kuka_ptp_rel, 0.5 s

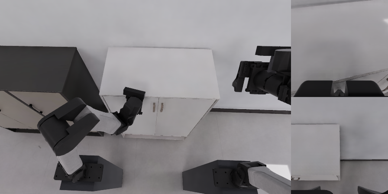R joints 8 67 73 -49 6 5, 298 -304 211, 74 0 -68, 0 -100 0, 73. L joints -44 107 36 39 -27 -15, 338 101 -48, 86 -19 -48, -23 -97 -2, 0. Camera -33 37 736, 46 3 -89, 4 -100 -1

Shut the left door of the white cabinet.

R: GRIP(74.0)
L: PTP_REL {A1 -2.70, A2 -9.00, A3 -4.24, A4 -6.67, A5 -1.66, A6 -2.21}
L: GRIP(15.0)
